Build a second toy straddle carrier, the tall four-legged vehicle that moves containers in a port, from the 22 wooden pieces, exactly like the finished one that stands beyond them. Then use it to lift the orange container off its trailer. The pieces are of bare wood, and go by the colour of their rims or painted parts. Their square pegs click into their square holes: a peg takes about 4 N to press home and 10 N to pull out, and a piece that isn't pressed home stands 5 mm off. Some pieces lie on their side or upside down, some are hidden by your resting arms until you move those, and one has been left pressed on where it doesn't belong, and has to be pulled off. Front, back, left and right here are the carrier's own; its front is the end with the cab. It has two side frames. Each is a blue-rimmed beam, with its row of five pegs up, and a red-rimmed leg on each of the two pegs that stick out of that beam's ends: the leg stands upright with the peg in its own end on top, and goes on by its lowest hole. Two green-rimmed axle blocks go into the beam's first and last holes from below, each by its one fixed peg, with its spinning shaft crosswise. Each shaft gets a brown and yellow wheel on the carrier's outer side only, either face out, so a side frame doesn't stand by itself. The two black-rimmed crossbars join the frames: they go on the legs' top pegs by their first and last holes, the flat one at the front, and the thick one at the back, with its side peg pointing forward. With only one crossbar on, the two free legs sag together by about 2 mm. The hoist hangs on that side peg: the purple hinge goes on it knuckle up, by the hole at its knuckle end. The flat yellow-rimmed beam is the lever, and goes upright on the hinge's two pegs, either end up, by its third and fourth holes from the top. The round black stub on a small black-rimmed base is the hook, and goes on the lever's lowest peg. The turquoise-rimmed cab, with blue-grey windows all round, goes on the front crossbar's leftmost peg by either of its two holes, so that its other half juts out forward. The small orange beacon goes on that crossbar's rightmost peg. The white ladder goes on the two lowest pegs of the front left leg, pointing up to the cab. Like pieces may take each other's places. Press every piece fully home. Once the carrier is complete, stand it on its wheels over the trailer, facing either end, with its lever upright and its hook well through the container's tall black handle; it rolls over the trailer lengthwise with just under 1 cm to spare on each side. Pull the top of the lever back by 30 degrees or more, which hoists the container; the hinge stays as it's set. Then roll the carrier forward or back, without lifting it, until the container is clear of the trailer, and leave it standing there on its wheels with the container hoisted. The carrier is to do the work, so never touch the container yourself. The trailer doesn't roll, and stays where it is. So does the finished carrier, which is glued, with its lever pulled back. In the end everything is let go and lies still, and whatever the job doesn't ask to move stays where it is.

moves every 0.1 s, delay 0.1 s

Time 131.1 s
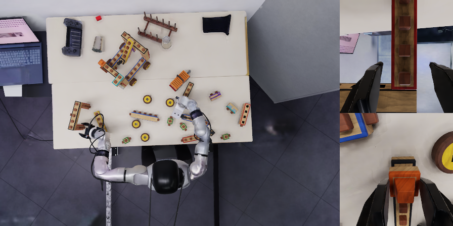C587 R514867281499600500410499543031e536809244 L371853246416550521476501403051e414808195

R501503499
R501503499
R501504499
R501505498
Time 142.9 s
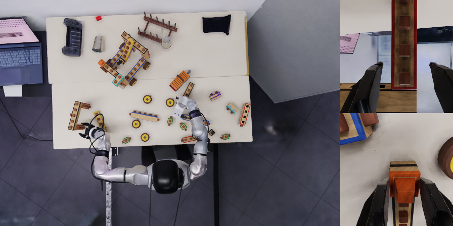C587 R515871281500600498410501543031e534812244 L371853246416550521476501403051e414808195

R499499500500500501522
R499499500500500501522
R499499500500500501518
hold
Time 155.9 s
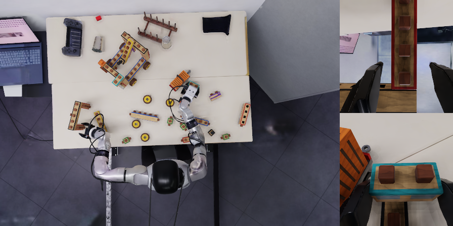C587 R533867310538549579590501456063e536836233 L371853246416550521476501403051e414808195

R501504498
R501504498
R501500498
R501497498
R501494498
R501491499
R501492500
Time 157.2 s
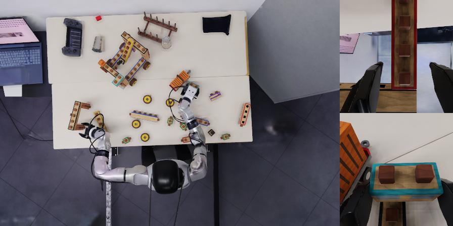C587 R533867309537552577590499457063e536836233 L371853246416550521476501403051e414808195

R502495503
R502495503
R502495503
R501495502
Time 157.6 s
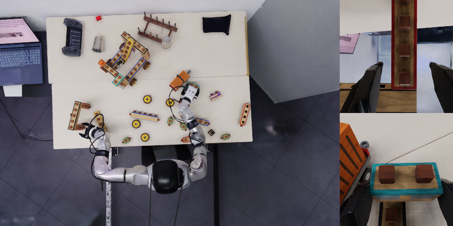C587 R533867309538551577590499457063e536836233 L371853246416550521476501403051e414808195

R500496502
R500496502
R500496502
R500496502
R499497502
R499497501
R499498501
hold
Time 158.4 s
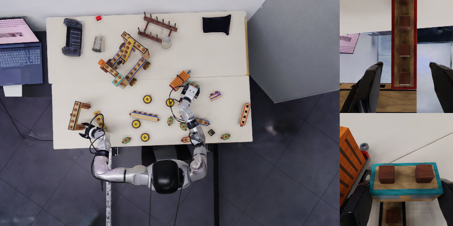C587 R533866309538551577590500456063e537836233 L371853246416550521476501403051e414808195

hold
hold
R501500500
R502500500
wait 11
R501501500
hold
hold
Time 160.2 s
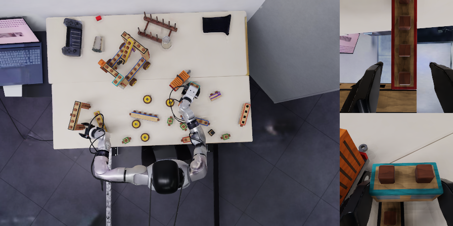C587 R534866309538551577590500456063e537836233 L371853246416550521476501403051e414808195

R500501500
R500502500
R500503500
R500503500
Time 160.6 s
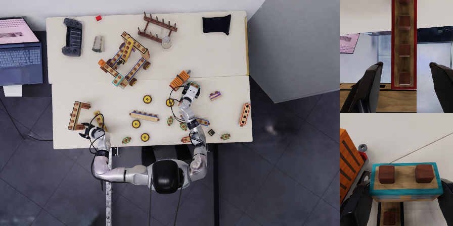C587 R534867309538551577590500456063e537836233 L371853246416550521476501403051e414808195

R499503500
R498503500
R498503500
R498504500
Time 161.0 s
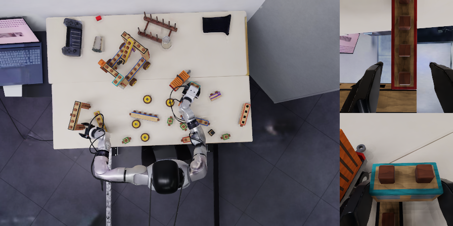C587 R535867310538550578589501455063e537836233 L371853246416550521476501403051e414808195

R498506499
R498507499
R498507498
R498503499
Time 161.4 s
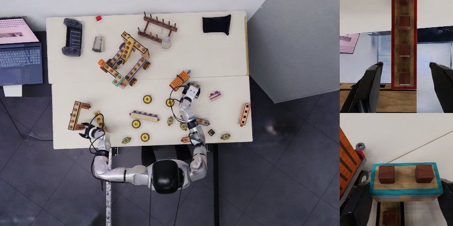C587 R535868309538551577589501455063e536836233 L371853246416550521476501403051e414808195

R498502499
R498502499
R498502499
R498502499
R499502499
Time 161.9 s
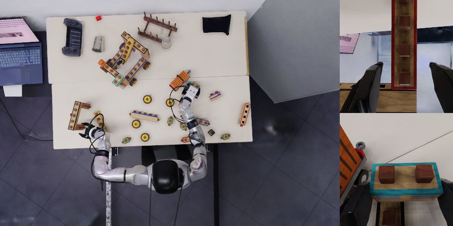C587 R534868309538550578590501456063e536836233 L371853246416550521476501403051e414808195

R499502499
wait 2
R500507497498500500490
R500513496496501500490
R501515495496500500490
R502517494495500500490
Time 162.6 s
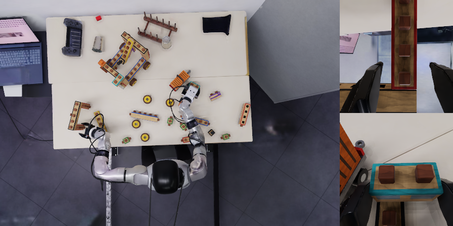C587 R534870309539551577589500455063e535836233 L371853246416550521476501403051e414808195

R501513495496500500490
R502513494496500500490
R501512494496500500490
R501512494496499500490
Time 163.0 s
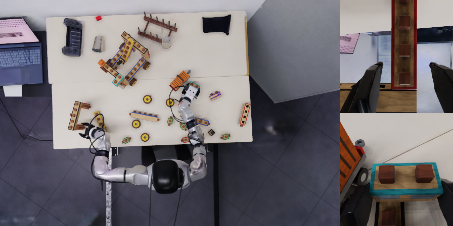C587 R534869310539550577589500455063e535836233 L371853246416550521476501403051e414808195

R501507496497500500490
R500502498498499500490
R501501498499500500490
R500499499
hold
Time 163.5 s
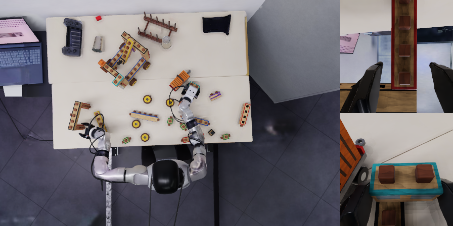C587 R534869309538550577590500456063e535836233 L371853246416550521476501403051e414808195

hold
hold
hold
R501493500
R500486500
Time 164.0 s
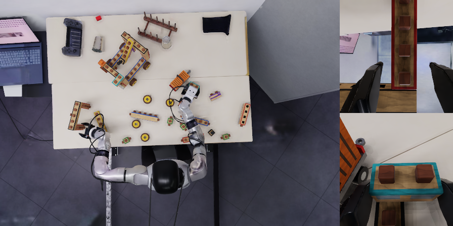C587 R534869309538552576590499456063e536836233 L371853246416550521476501403051e414808195

R499476504503495500490
R499468509506491500490
R498473515509479500490
R493480520511468501490
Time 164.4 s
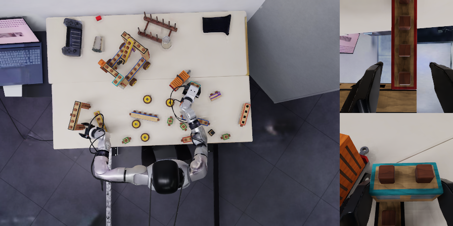C587 R534863311530549582594500466063e542835232 L371853246416550521476501403051e414808195

R494489512508461499490
R493493504504459498490
R499500489498459497490
R502507478494460498490
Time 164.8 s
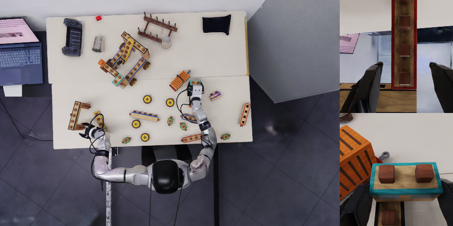C587 R534862312488546588599500513063e553832229 L371853246416550521476501403051e414808195

R504513481495474499490
R499516490498486500490
R501511500501496501490
R504506503
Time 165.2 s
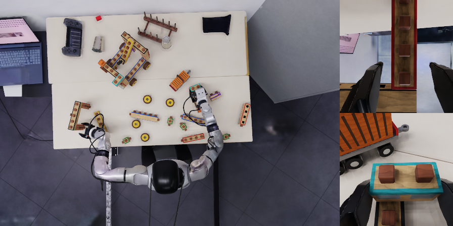C587 R535869306469552579593501536063e558831227 L371853246416550521476501403051e414808195

R505501504503501500490
R505500503
R504500502
R504500502
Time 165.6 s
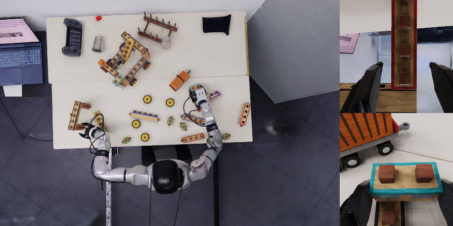C587 R535870307468551580593500537063e558831227 L371853246416550521476501403051e414808195

R504500501
R504500501
R504500501
R504500501
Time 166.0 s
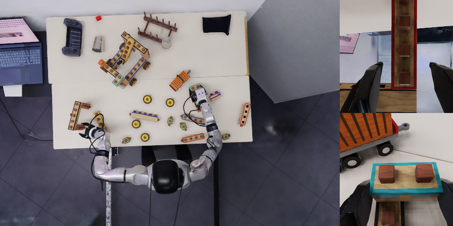C587 R535870307468550580593500537063e558831227 L371853246416550521476501403051e414808195

R504500501
R503500501
R503500501
R502500500
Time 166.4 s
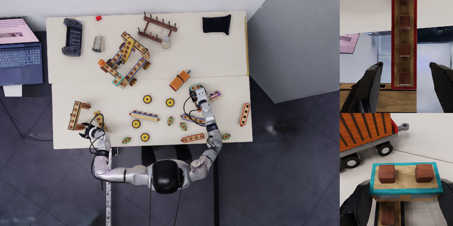C587 R535870307468550580593500537063e558831227 L371853246416550521476501403051e414808195

hold
hold
hold
hold
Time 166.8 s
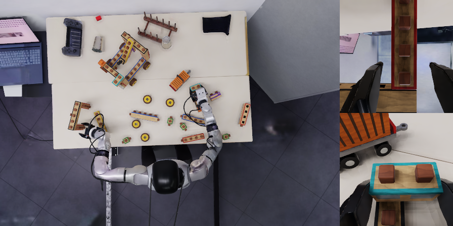C587 R535869307469550581593500536063e558831227 L371853246416550521476501403051e414808195

R500501500
R500502499
R499502499501499500490
R498503499
R498504499
R498504499501500500490
R497504498
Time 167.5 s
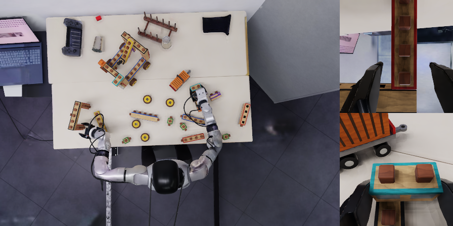C587 R535869308469549582593499536063e558832227 L371853246416550521476501403051e414808195

R497504498
R497504498
R497504498
R497504498
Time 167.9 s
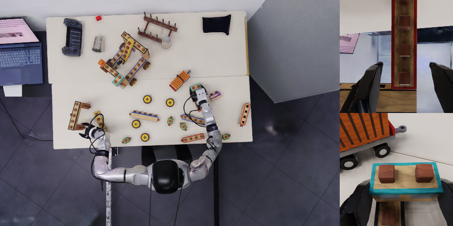C587 R535869308469548582593499536063e557832227 L371853246416550521476501403051e414808195

R498504498
R498504498
R498504498
R498504498
R498504498
R498504498
R498504498
R498504498
R498504498499499500521
R498504498499499500521
R498503498499499500517
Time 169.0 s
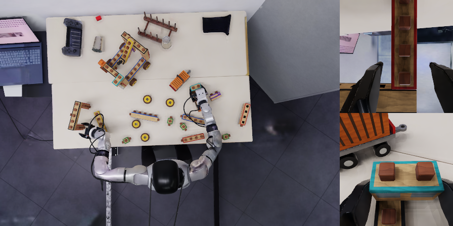C587 R535873306470551580593499536080e557832227 L371853246416550521476501403051e414808195

R498491504
R498490505503500501500
R499491504
R500494503
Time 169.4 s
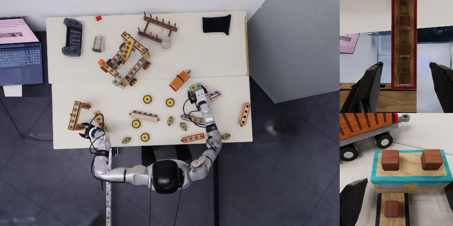C587 R535872306469550581593499536082e558832226 L371853246416550521476501403051e414808195

R502492495
R506490488
R505483477499499501481
R502478472499498501481
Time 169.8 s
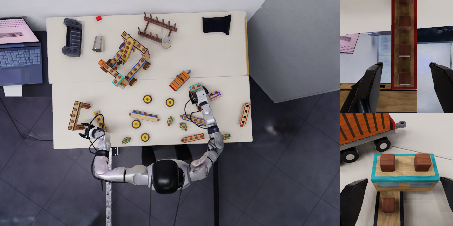C587 R538868303470549582593497536075e562830223 L371853246416550521476501403051e414808195

R486460473498493500489
R471446477497488500500
R463441477496485499500
R462443476495485498500
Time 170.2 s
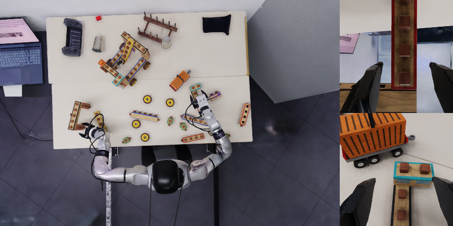C587 R530847295460551576587496549064e569821221 L371853246416550521476501403051e414808195

R456451471494482497500
R452459468494480496500
R447476463493477495500
R444488462492475494500
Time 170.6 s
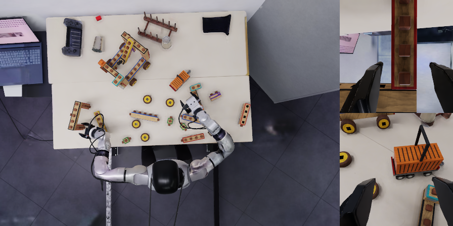C587 R514832286446554564574493567064e567814227 L371853246416550521476501403051e414808195

R442509461491474493500
R444523462491475492500
R449538466493477492500
R453546470495479493500
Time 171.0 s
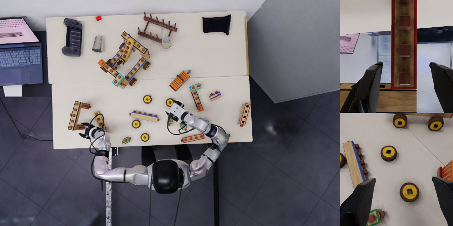C587 R490838271432564536544496590064e558815235 L371853246416550521476501403051e414808195

R462556478497482494500
R467562482497485495500
R474561487498488496500
R477555489499490496500
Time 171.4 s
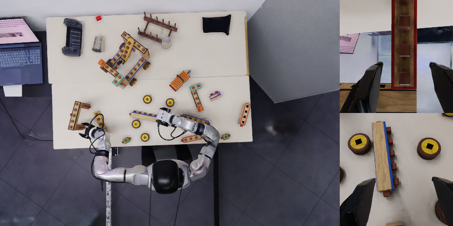C587 R478856264430568521527498596064e550822237 L371853246416550521476501403051e414808195

R484542493500493497500
R488532495500495498500
R495518498499497499500
R498509498
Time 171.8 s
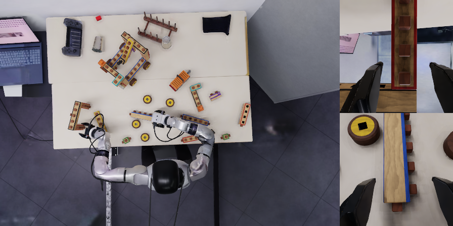C587 R473867262430570515520498598064e545826237 L371853246416550521476501403051e414808195

R500504499
R499502499
R499502499
R499502499
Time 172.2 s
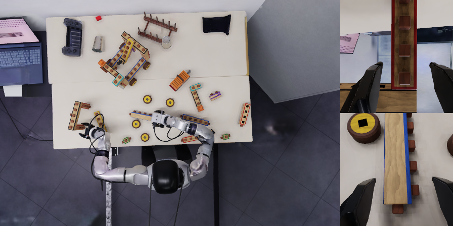C587 R473868262430570515519498598064e545827237 L371853246416550521476501403051e414808195

hold
hold
hold
hold
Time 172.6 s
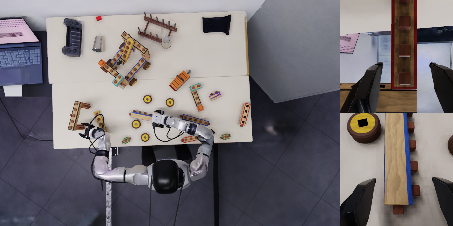C587 R473868261430570515519499598064e544827237 L371853246416550521476501403051e414808195

hold
R497501499
R495502498499499499500
R490507500
R488512503
R487513505
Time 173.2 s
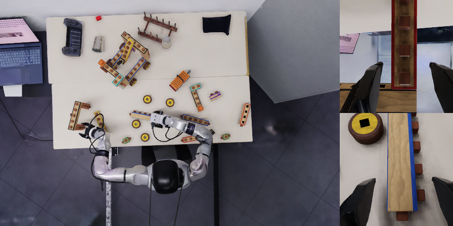C587 R470871260430571512518500598064e542828237 L371853246416550521476501403051e414808195

R489511506
R492508505
R494505504
R497502503501500500460
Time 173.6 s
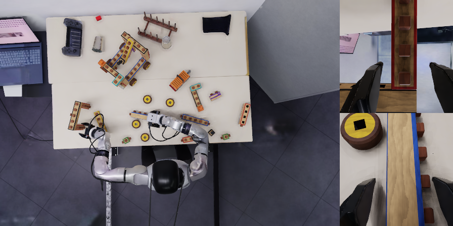C587 R466874262431571513519500598064e537830237 L371853246416550521476501403051e414808195

R498500502501500500460
R499498502501500500460
R499498501501499500460
R499498501501499500460
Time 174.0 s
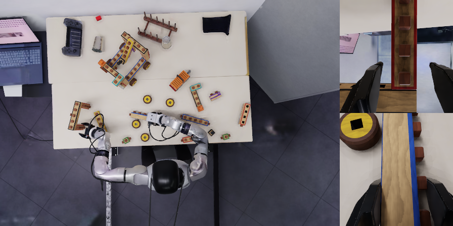C587 R466875262431571513519500598043e537830237 L371853246416550521476501403051e414808195

R499498501501500500460
R499498501
hold
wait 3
R499492499 L514500504499507496500
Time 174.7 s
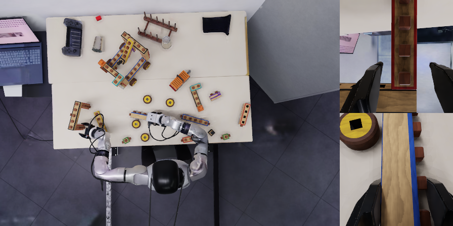C587 R466874262431571514518499598043e537829237 L371853246416550522476501403051e414806194

R499485500 L528500508499513492500
R503476497502496501490 L552501514498523484500
R508471497504492500490 L567502518498530479500
R517470490511481499490 L577502519497533478500
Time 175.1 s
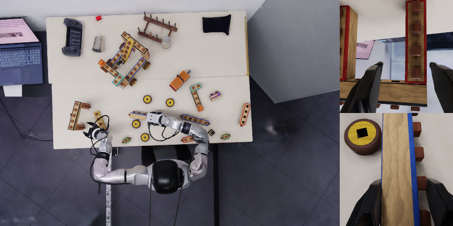C587 R468866262431571513512494599043e541824238 L387851251433562541451505413051e415800191

R522472484516472498490 L580504517497533478500
R527475481521466498490 L581501516498533479500
R526476479521463498490 L580499513498532480500
R527476479522462498490 L579497510498532481500
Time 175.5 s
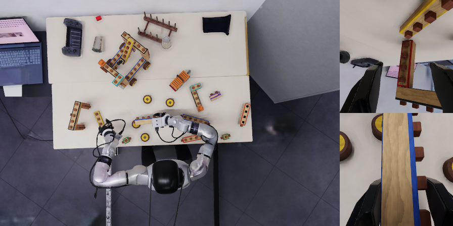C587 R477857258430571504479474594043e550817238 L411851256465574558427517434051e416794189

R527476480522463497490 L579495506498531482500
R528476480523463497490 L578492501498532483500
R528476481522463497490 L578490498499532484500
R530476481522463497490 L578489493498533484500
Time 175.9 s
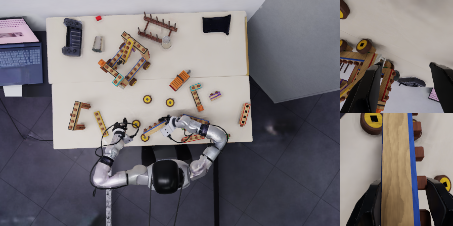C587 R487848251433574492441453566043e560808234 L437847258503577563412533465051e416794189

R531475483522464497490 L577487489498534484500
R528477486521467498490 L575485482498535484500
R525479488519471498490e510494490 L573484477498536484500
R519485493514479499490e507498493 L568485472498537485500
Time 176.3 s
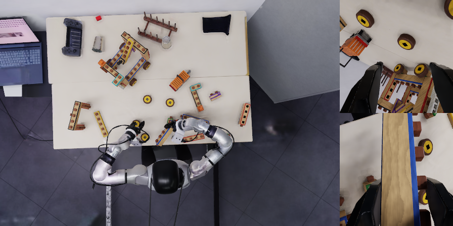C587 R497840245440579485420444522043e565803230 L463842253542573553413549502051e415800194

R515488496510485499490 L564485469498539486500
R510494500505493499490 L553489468497539488500
R506497502 L545492468497539489500
R503499504 L533498470497535492500
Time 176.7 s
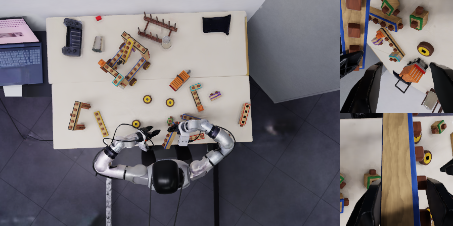C587 R500838242444581483418443504043e566803229 L484837243573564524433562540051e417808204

R503500505500503500490 L526501472497532493500
R502500505500503500490 L518502478497524495500
R502500505500503500490 L513501484498518496500
R501500503 L507500490498510498500
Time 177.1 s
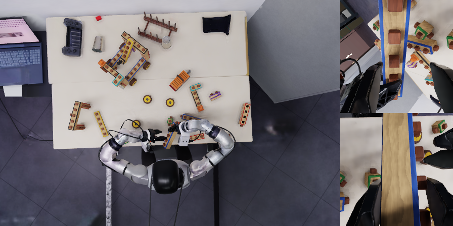C587 R500837243444581484418444504043e566803229 L491837236581559498452567556051e420814213

R501500502 L504499494499505499500
L502498496
L503498496
L503498496
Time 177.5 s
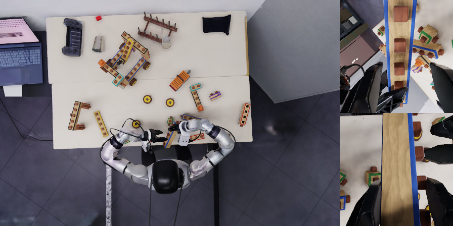C587 R500838244443581485418444506043e566803229 L492838235581559496454567558051e421815214

L503498496
L502498496
L502498497
L502498498
hold
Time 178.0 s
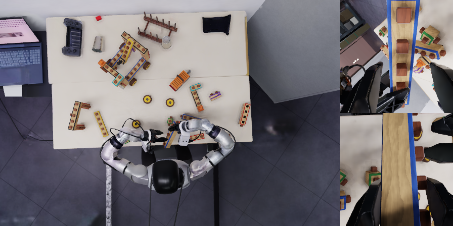C587 R501838244443581485418444506043e566803229 L492837235581558495455568558051e421815214

hold
hold
hold
L503502500
L506504499501499499500
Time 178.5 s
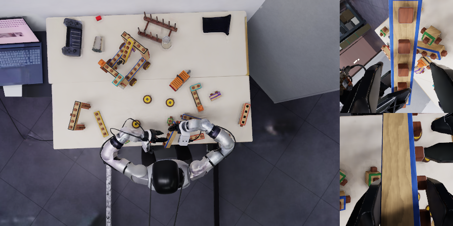C587 R500837244443581485418443506043e566803229 L493837234581558495455568557051e421816215

L511508498
L515512499
L516512500
L514513500
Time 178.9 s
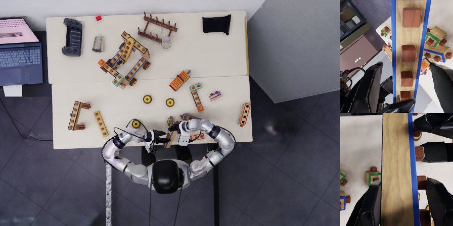C587 R500837244443581485418443506043e566803229 L498840234582557495456569558051e423818216

L510511500
L507508500
L503505501501500501460
L501503500501500501460
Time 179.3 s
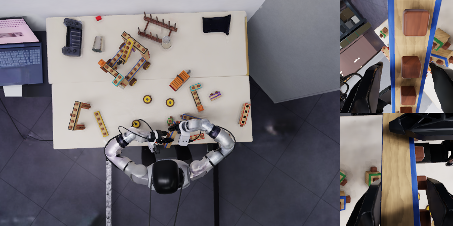C587 R500837244443581485418443506043e566803229 L501842234582557495455568558038e425820218

L500502500501500501463
L500502500501500500470
L500502500501500500469
L500502500501500501469
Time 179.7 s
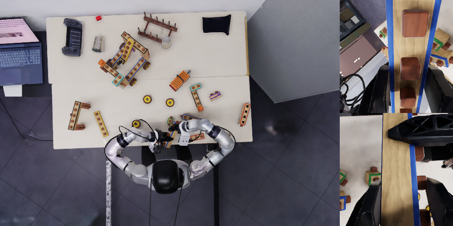C587 R501838244444581485418444506043e566803229 L501843234582557495456568558032e425821218

hold
hold
hold
hold
